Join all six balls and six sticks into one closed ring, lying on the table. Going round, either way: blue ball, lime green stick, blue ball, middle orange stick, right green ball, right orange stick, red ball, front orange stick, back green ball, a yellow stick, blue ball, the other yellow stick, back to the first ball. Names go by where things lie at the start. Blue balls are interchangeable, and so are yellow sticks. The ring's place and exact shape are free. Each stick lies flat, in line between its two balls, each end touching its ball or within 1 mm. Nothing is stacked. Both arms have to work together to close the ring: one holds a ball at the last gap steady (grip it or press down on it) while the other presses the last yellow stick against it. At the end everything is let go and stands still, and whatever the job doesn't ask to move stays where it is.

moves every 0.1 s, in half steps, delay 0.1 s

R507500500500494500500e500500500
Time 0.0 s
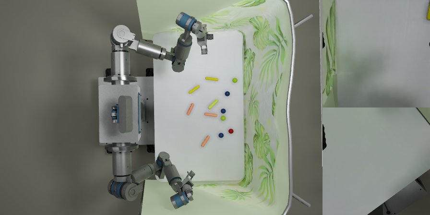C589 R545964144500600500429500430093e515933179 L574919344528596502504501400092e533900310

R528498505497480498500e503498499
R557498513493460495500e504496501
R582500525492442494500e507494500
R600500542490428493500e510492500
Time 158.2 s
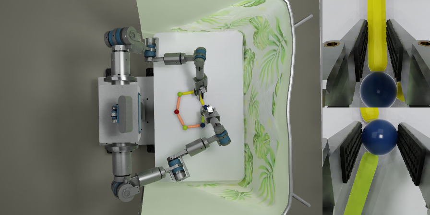C589 R586993254496594534599499515033e529921178 L579996268515584448408492461018e495950328

R500504500
hold
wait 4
R498502499
R497504501
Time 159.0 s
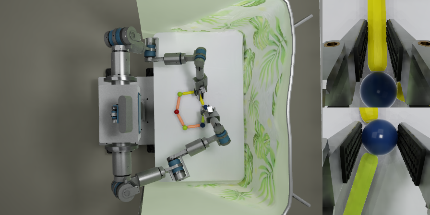C589 R586994254496594534599499515033e529921178 L579996268515584448408492461018e495950328

R496504502
R497504501
R496504499
R496504499
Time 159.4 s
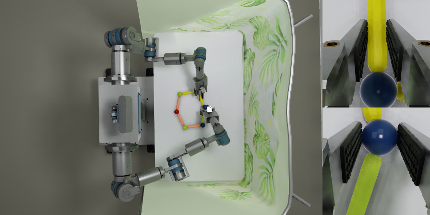C589 R585994254495594534599499515033e528922178 L579996268515584448408492461018e495950328

R497504501
R500504500
R500504500
R500504500
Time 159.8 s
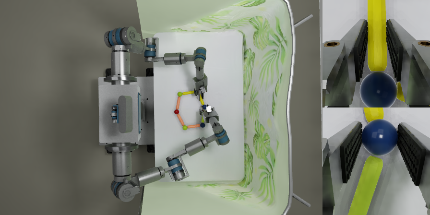C589 R585995255496594534599499515033e528922178 L579996268515584448408492461018e495950328

R500504500
R500504500
R500506500e493504510
R500504500e493502510
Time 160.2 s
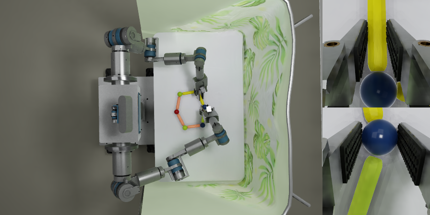C589 R585996254496594533599499515033e528923178 L579996268515584448408492461018e495950328

hold
hold
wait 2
R498500499
R498500496 L501498498
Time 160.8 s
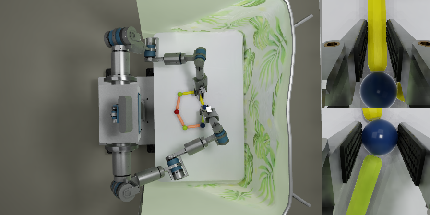C589 R585996254496594534599499515033e527923179 L579996268515584448408492461018e495950328

R499502494
L503498499
L504498498
hold
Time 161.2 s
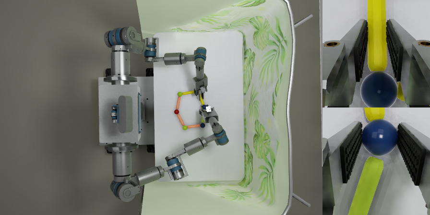C589 R585996255496594534599499515033e527923179 L579995268515584448408492461018e495950328

hold
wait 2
R498498499
R499498497
hold
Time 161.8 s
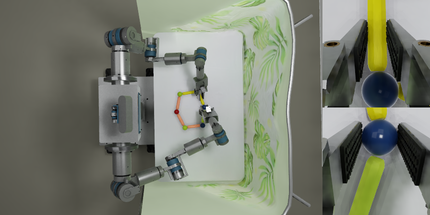C589 R584996254496594534599499515033e527924179 L579995268515584448408492461018e495949328

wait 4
R500494500
R500486500
R503480499
R507476500
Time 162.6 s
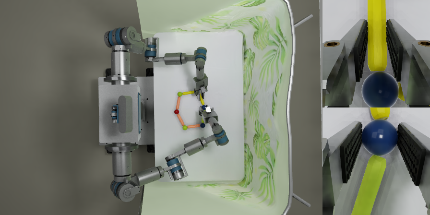C589 R584995254495594534599499516033e527923178 L579995268515584448408492461018e495949328

R514484490
R518494481 L501500498
R519498479
R520496482 L501500498
